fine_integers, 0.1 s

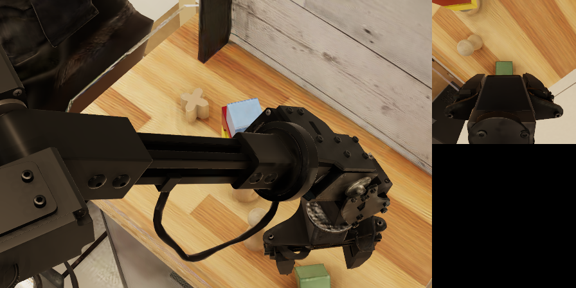R 248 -107 60, 1 0 -100, 72 -70 1, 50. Camera 15 -179 637, 40 32 -86, 63 -78 0
24783,-10699,5998,28871,12199,206,5006

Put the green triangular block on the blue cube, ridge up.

24252,-11287,4087,29139,11981,-21,5014
